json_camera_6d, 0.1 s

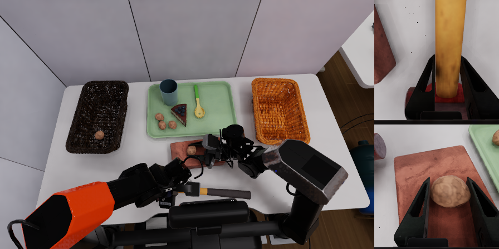R 17 99 733, -95 1 31, 12 -90 42, 37. L -44 227 696, 30 33 90, -9 94 -31, 24. Camera 766, 0 -42 -91
{"right": {"position": [0.017, 0.099, 0.733], "rotation": [-0.289, -0.437, -0.852, 0.125, -0.899, 0.419], "gripper": 0.037}, "left": {"position": [-0.044, 0.227, 0.696], "rotation": [0.951, -0.012, -0.309, -0.090, 0.945, -0.315], "gripper": 0.024}}

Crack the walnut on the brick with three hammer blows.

{"right": {"position": [0.017, 0.099, 0.733], "rotation": [-0.290, -0.438, -0.851, 0.125, -0.899, 0.420], "gripper": 0.000}, "left": {"position": [-0.034, 0.201, 0.661], "rotation": [0.884, 0.071, -0.463, -0.152, 0.978, -0.140], "gripper": 0.000}}
